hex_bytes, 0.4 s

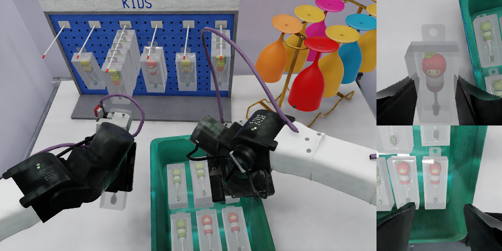R 84 602 310, 2 94 33, 99 -5 9, 62. L -182 565 355, 2 66 75, 99 9 -10, 47. Camera 751, -3 76 65, 100 4 0

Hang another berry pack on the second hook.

750790A427F47C080B50B86760A8D27C4B6C7F09CE
